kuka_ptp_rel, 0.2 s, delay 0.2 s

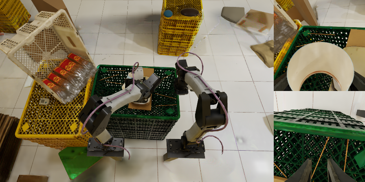R joints 7 95 67 -56 5 94, 313 -204 95, 11 -7 -99, -99 -7 -11, 19. L joints -46 92 65 -41 -56 -42, 335 89 185, 74 44 -52, 30 -90 -32, 65. Camera -142 39 958, 46 2 -89, 2 -100 -1

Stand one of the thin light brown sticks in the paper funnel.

R: PTP_REL {A1 -0.21, A2 0.95, A3 -0.38, A4 0.95, A5 -0.83, A6 3.34}
L: PTP_REL {A1 0.00, A2 3.64, A3 -1.16, A4 8.38, A5 -0.75, A6 0.03}
L: GRIP(62.1)
